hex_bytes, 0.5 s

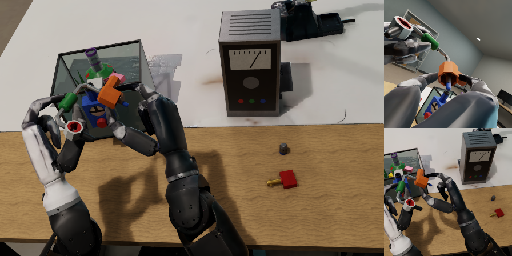R -195 453 456, -86 -35 38, 52 -51 69, 30, tips -19 74 181, -21 129 190, -26 87 129, -44 91 126, -64 96 121. L -253 416 423, 62 -45 65, -74 -62 28, 17, tips 10 99 157, 9 149 162, 19 114 109, 37 109 105, 54 114 103. Camera 710, -11 76 64, 99 14 0

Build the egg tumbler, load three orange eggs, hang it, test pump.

8108058748178217F4FFF8008008008008008008008008008008008008008008007F781A7F67F27FD804FFF800800800800800800800800800800800800800800800
